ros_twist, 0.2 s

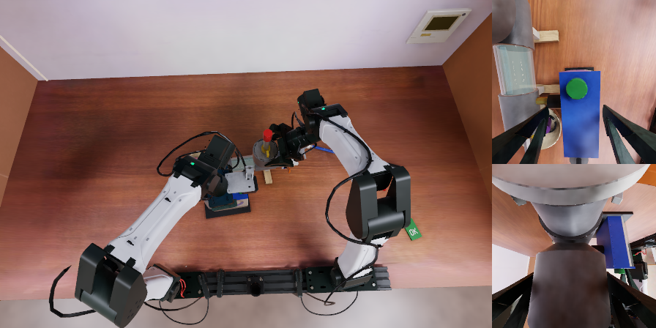R 355 -50 144, -7 76 -64, -99 -11 -1, 74. L 245 62 130, 6 -27 -96, -99 -11 -3, 68. Camera 37 15 903, 35 0 -94, -4 -100 -1

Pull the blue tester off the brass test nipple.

right_twist: {linear: {x: 0.000, y: 0.000, z: 0.000}, angular: {x: 0.00, y: 0.00, z: 0.00}}
right_gripper: {position: 0.063}
left_twist: {linear: {x: 0.001, y: -0.008, z: -0.024}, angular: {x: 0.02, y: 0.01, z: 0.00}}
left_gripper: {position: 0.068}
